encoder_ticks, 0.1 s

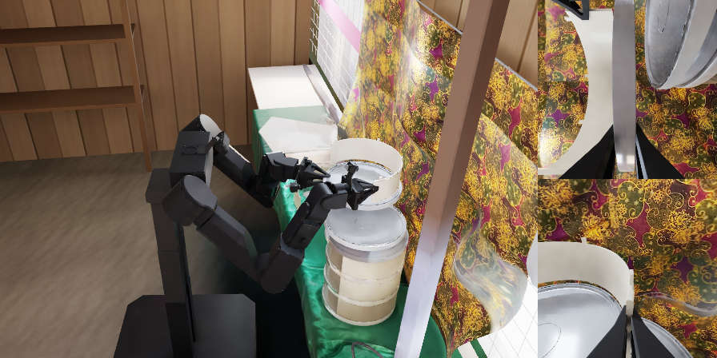R joints -47 8 1 -106 -23 4 66, 680 -183 482, 96 28 -4, 28 -96 0, 3. L joints 41 -4 -32 127 -34 -61 -55, 557 -10 404, 94 -35 -1, 0 1 -100, 17. Torso joints 80. Base. Camera 340 -1464 1397, 1 83 -56, 100 -1 0
1510,2145,2059,839,1790,2094,2795,3,2517,2001,1682,3498,1656,1348,1427,17,80,0,0,2048

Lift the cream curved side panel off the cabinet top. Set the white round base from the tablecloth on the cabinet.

1517,2145,2059,839,1791,2095,2789,0,2517,2001,1682,3498,1656,1348,1427,0,80,0,0,2048
